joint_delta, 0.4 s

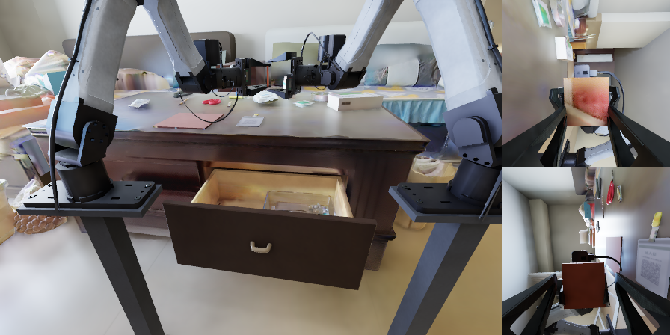R joints 21 125 65 58 -44 90, 463 -5 148, 42 91 -2, -2 -1 -100, 82. L joints -21 122 60 61 46 -89, 441 12 150, 39 -92 -1, 0 -1 100, 56. Camera -315 8 225, 89 7 -46, 6 -100 -3

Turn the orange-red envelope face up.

R447436406507446468501 L542454475415542571496
